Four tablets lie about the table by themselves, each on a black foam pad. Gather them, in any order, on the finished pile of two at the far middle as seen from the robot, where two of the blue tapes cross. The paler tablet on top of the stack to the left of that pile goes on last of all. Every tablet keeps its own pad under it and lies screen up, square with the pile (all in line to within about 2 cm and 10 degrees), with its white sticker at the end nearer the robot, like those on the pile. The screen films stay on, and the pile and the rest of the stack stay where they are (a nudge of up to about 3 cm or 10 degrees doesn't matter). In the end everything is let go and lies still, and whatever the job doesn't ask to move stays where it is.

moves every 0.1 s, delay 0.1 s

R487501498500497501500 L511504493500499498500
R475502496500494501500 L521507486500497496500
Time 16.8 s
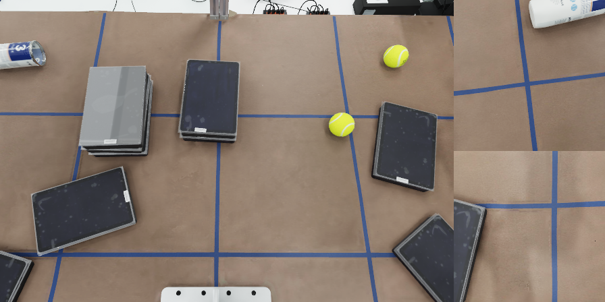C569 R689654324497600492600503502087 L298642328501599512599500489088

R446505492500488503500 L546514470501494491500
R422507488500483505500 L566520457501492486500
R400509485501479506500 L585526444501489482500
R386511482501476507500 L597529435500488479500
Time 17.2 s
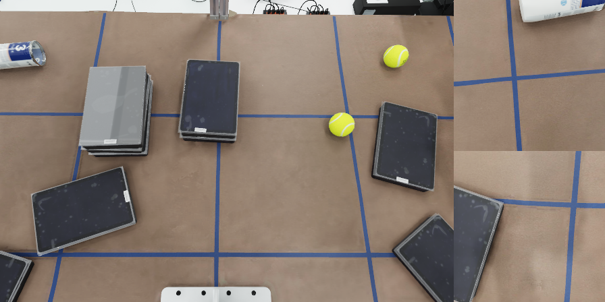C569 R678655323495600492599505510087 L307645323507599513600494494088

R377512481501474508500 L604531430499487477500
R373512480501473508500 L607532427499487476500
R370512480502472509500 L609533426498487476500
R369512480502472509500 L610533426497486475500
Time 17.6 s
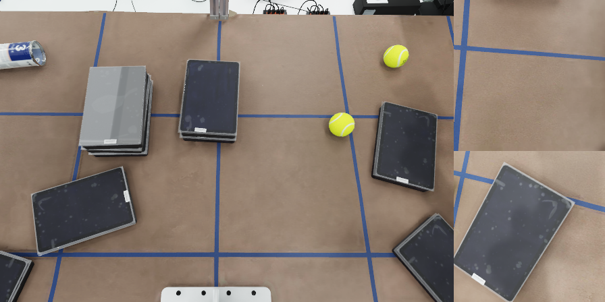C569 R650658319491599491595511530087 L331653307522596515597477504088

R367512481503472509500 L611532427497486475500
R367512481503472509500 L611532428496486474500
R368512482504472509500 L610532429495487475500
R368512482504472508500 L608532431495487475500
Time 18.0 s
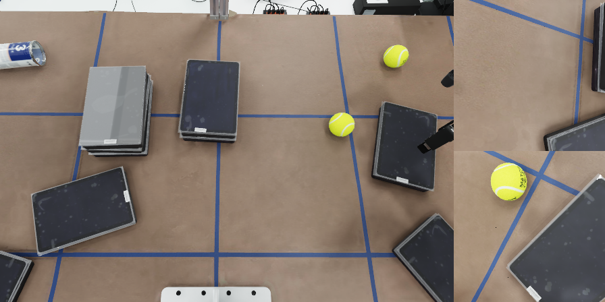C569 R619661314486599491584517552087 L357662291539591517590459515088

R368511482504472508500 L594530441496490479500
R367511482504472508500 L581528451497492484500
R367511482505472509500 L556520466498494489500
R367511482505472509500 L536513479499497493500
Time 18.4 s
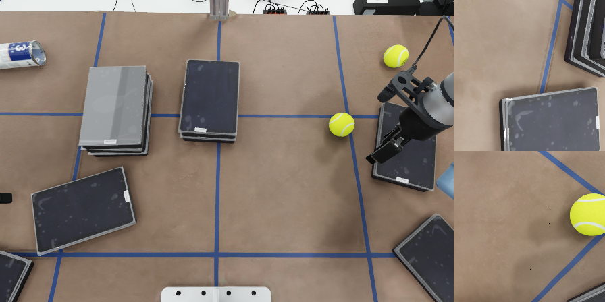C569 R587664310482598490569520570087 L380669277552583519580445524088

R368512482505472509500 L520507488499498496500
R368512482506472509500 L510503494
R368512482506472509500 L505501497
R368512482506473509500 L503501498
